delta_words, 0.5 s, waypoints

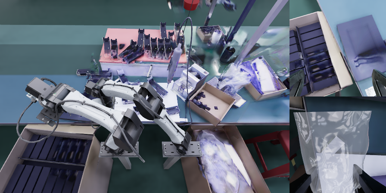R -194 787 402, -2 100 -1, -1 1 100, 50. L -387 594 308, -53 82 22, 40 0 92, 98. Camera 843, 1 84 54, 100 -1 0

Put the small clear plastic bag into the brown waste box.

R right 43 up 76 near 9 cw 1 tipleft 2 close 3 L right 0 tipaway 0
